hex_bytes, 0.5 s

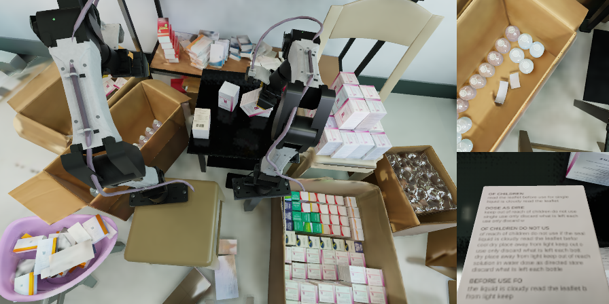R 141 614 493, -39 92 5, 22 4 97, 57. L -273 475 457, -2 88 47, 100 -2 9, 94. Camera 790, 4 91 41, 100 -4 0

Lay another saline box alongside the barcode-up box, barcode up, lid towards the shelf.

75E59FAC7797C7E8F3D5F800800800800800800000
